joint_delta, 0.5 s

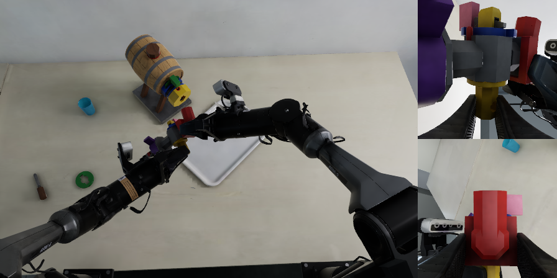R joints 25 102 -69 76 48 -39, 331 30 242, 17 88 -45, 37 -48 -79, 46. L joints -27 85 -22 30 -50 -97, 282 54 213, 62 -76 -18, -3 -25 97, 20. Camera 2 -4 857, 44 -1 -90, -3 -100 0

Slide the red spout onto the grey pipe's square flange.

R483477514488511508514 L495499502492498506488
